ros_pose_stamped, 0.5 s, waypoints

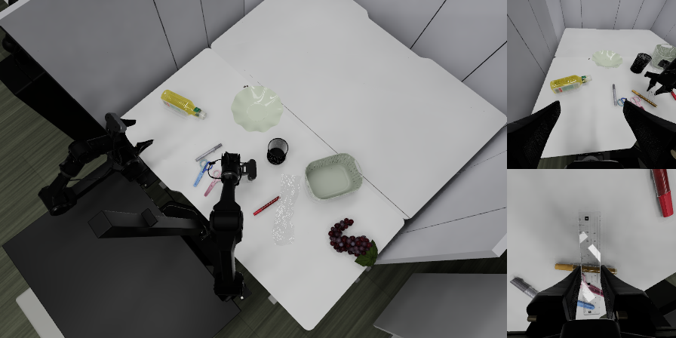R 264 -1 60, -2 -2 -100, -62 -79 2, 29. L 100 308 250, 85 -2 -53, 0 -100 3, 100. Camera 77 -315 1392, 20 21 -96, 75 -66 1
right_pose: {position: {x: 0.2644, y: -0.0014, z: 0.0599}, orientation: {x: 0.945, y: -0.327, z: -0.005, w: 0.011}}
right_gripper: {position: 0.0292}
left_pose: {position: {x: 0.1001, y: 0.3082, z: 0.2497}, orientation: {x: 0.876, y: 0.007, z: 0.483, w: 0.016}}
left_gripper: {position: 0.0998}

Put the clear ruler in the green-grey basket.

right_pose: {position: {x: 0.3877, y: -0.1032, z: 0.1298}, orientation: {x: 0.976, y: -0.204, z: 0.065, w: -0.046}}
right_gripper: {position: 0.0179}
